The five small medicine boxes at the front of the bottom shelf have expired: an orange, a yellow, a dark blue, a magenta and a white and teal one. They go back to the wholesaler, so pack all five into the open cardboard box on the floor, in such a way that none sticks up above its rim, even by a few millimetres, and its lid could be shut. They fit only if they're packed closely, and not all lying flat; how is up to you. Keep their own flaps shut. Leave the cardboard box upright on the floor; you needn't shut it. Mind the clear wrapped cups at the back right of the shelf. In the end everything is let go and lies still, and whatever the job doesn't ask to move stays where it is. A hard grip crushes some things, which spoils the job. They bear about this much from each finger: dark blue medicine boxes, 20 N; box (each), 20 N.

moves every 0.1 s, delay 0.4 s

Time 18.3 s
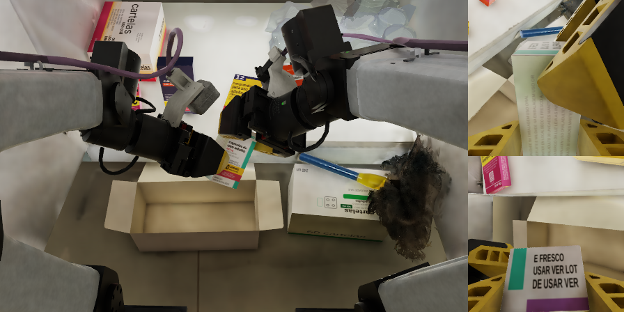C555 R501615337438575524578562506048 L496617331578561513551448431039

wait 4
R500500501500500500540
R500500501500500500540
R500500500500500500527
R499501500500499500505
hold
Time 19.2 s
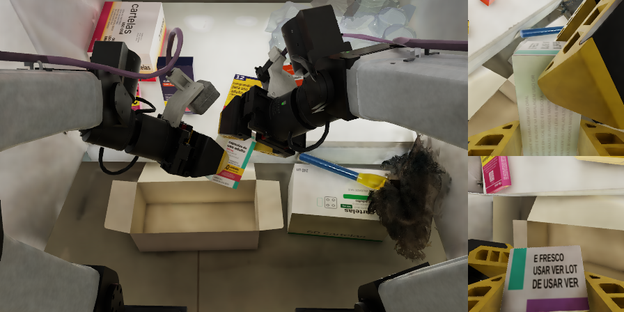C555 R501615337438575524578562506056 L496617331578561513551448432038

R498501499
R498500499
R498500499
hold
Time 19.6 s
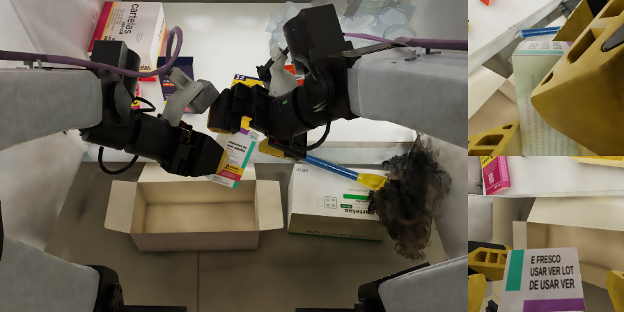C555 R502615338439575524578562505090 L496617331578561513551448432038

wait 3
R503499499
R507497498
R518491498501501500500
R529484499502502499500
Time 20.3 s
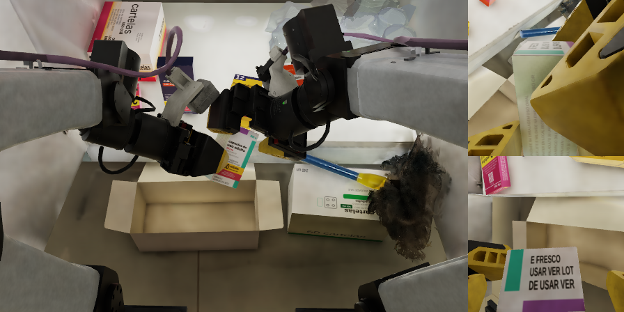C555 R502615338439575524578562506090 L496617331578561513551448432038

R538480507506503496500 L498503499499499501500
R542481513509503493500 L496504499498498503500
R532489509507502494500 L496505499498498503500
R532496513509502491500 L490510499496493509500
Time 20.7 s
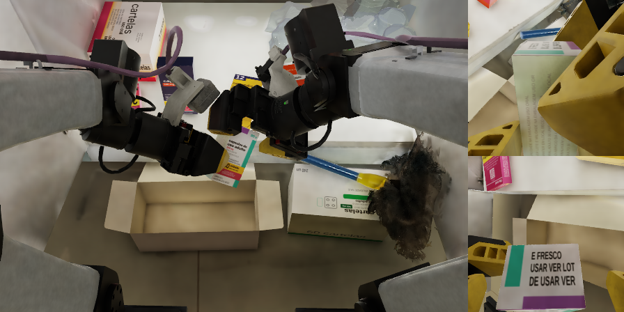C555 R503614338438575523578562508090 L496617331579560513551449431038

R533500518513503488500 L483516499494489514500
R528499516511504489500 L485515499494489513500
R528499519515506488500 L481518498492487515500
R527498520518506486500 L478521496491484518500
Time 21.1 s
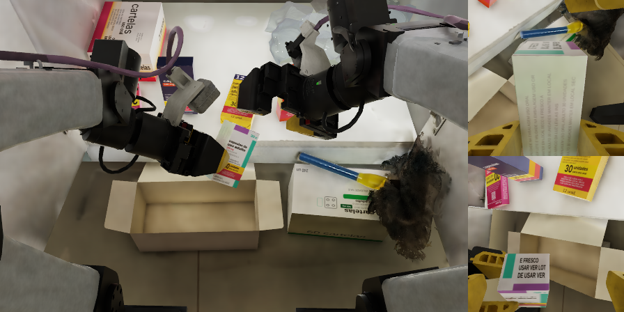C555 R513608343441574532580558512090 L496617331578561513552449431038

R527498521522507485500 L474524495489481521500
R528501519523509484500 L473524495489480522500
R528502518523510483500 L471525496488478523500
R529500520523510483500 L469526495488478523500
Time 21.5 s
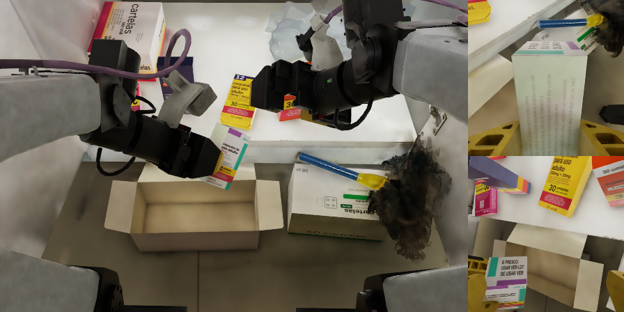C555 R519607348448574542585548520090 L492620331568571519565454439038

R528497521525510483500 L468525494488477524500
R527496521525509483500 L468524494488477524500
R526495520525509484500 L468523494489477524500
R525493520525509485500 L468524494488477523500
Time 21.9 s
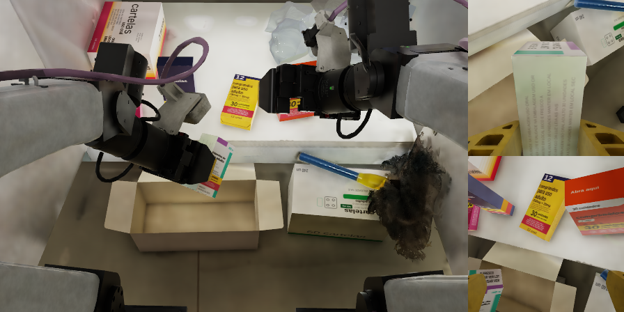C555 R523607352458571557591534525090 L487625330552583521579463452038

R522492517521509488500 L469524494488477523500
R519491513517508491500 L471522495489479521500
R516492509512507494500 L475515497492482518500
R514496505508507496500 L477510500495484516500
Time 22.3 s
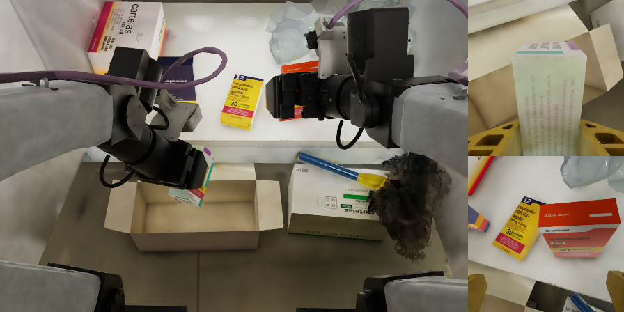C555 R529608358471561574595512527090 L480631329529594521593478471038

R512501501504506497500 L480507502496486514500
R512503499502506498500 L482507502496488513500
R511505498501506499500 L482508501496489513500
R511506498500506499500 L484506500496491511500
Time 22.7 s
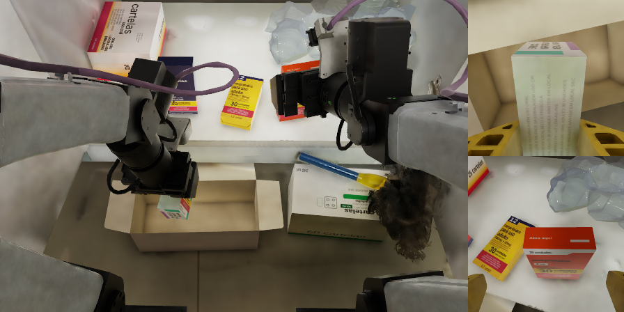C555 R530605361476552582596502526090 L475636327512598514599490487038

R509504498500505500500 L484505499496491511500
R507500500501504500500 L485505500496491511500
R505498500501503501500 L486504500497492510500
R503498500 L488503499498494508500
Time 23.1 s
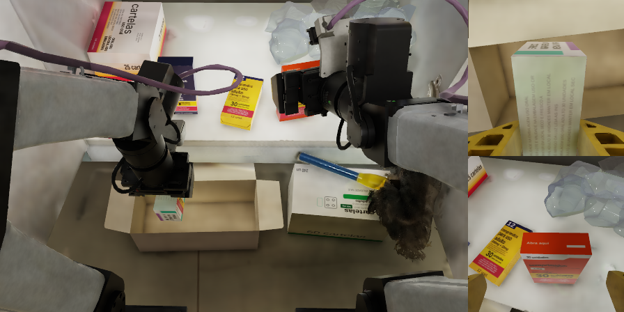C555 R531606361477551583597501526090 L473638327504599512600496494038

R501498500 L489501499498495507500
L490501499498496506500
L490501499498497506500
L491501499498497506500
